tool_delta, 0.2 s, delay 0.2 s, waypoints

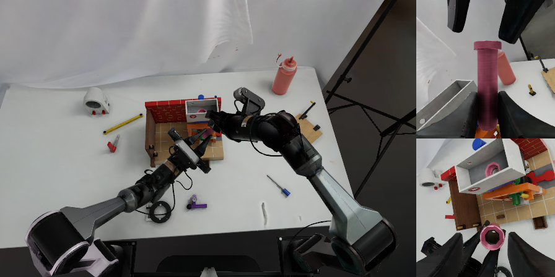R 25 622 329, -51 75 42, 78 61 -13, 41. L -13 683 331, 66 5 75, 66 45 -61, 17. Camera 940, -1 91 42, 100 1 0

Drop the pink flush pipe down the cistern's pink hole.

R493501497495534497501 L501499501500500500483
